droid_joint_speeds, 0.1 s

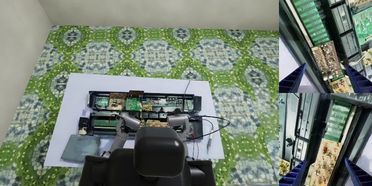R joints -15 -3 3 -107 0 98 -9, 352 -196 124, 23 -7 -97, -93 -30 -20, 82. L joints -16 1 -19 -107 -5 101 0, 342 113 132, 24 7 -97, 90 -40 20, 86. Camera 8 31 1318, 45 2 -89, 4 -100 0

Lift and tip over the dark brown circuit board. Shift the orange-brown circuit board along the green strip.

[-0.05, -0.30, 0.30, 0.07, -0.28, 0.01, 0.54, 0.25, -0.11, 0.12, -0.12, 0.08, 0.19, 0.01, -0.23, 0.17]
